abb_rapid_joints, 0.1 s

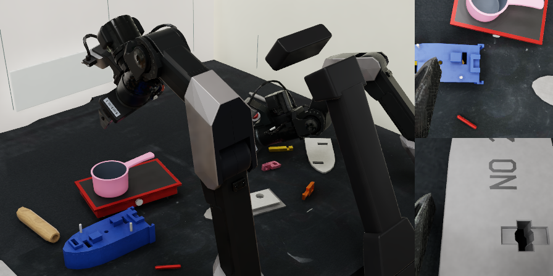R joints 20 111 -57 -50 -2 -10, 506 -164 20, 82 29 -49, 34 -94 1, 94. L joints -2 74 -119 64 -7 -10, 367 284 325, 66 -21 -72, -3 -97 26, 94. Camera -491 881 843, 64 -60 -49, -68 -73 0
T_ROB_R: MoveAbsJ [19.7,110.7,-56.6,-49.7,-2.5,-9.6], vmax, fine, tool0;
T_ROB_R: g_MoveTo 94.0;
T_ROB_L: MoveAbsJ [-1.7,74.2,-118.9,64.0,-7.1,-10.1], vmax, fine, tool0;
T_ROB_L: g_MoveTo 94.0;

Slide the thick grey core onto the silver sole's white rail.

T_ROB_R: MoveAbsJ [19.8,111.6,-57.9,-48.8,-2.6,-9.7], vmax, fine, tool0;
T_ROB_R: g_MoveTo 55.3;
